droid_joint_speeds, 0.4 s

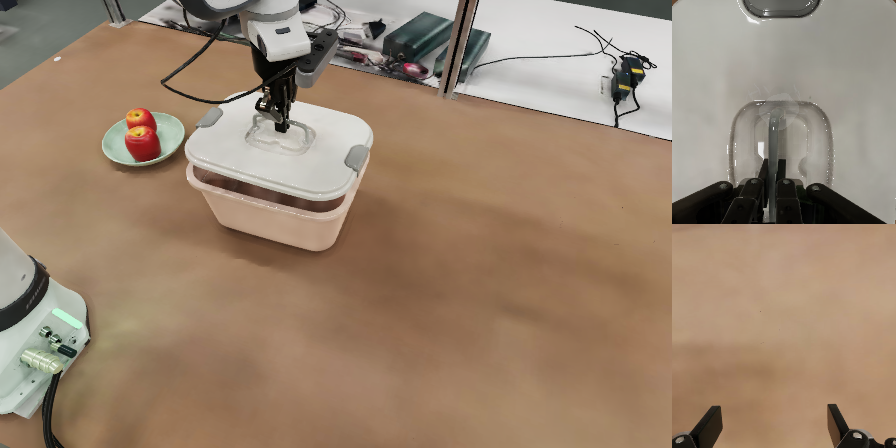R joints 7 4 -10 -83 1 90 -3, 586 -546 484, 6 0 -100, 1 -100 0, 87. L joints -13 -2 -22 -129 2 126 54, 433 242 221, 0 1 -100, -100 -1 0, 8. Camera -137 -78 728, 59 22 -78, 36 -93 1

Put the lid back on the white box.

[0.00, 0.00, 0.00, 0.00, 0.00, 0.00, 0.00, 0.01, 0.00, 0.01, 0.00, 0.00, 0.00, 0.00, 0.00, 1.00]
